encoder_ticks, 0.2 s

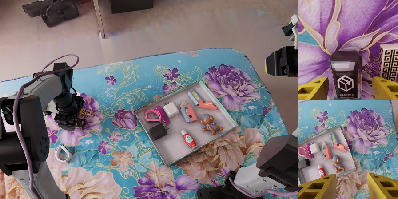R joints -40 85 106 -93 -26 -33, 255 -370 319, 50 15 -85, 0 -99 -17, 36. L joints -4 110 73 -53 0 -74, 338 226 25, -1 0 -100, 94 -34 -2, 50. Camera -81 19 808, 51 -8 -86, -15 -99 0
1594,3012,3259,992,1754,1673,36,2005,3305,2873,1446,2048,1205,50

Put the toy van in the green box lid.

1594,3012,3259,992,1754,1673,35,2005,3305,2873,1446,2047,1205,42
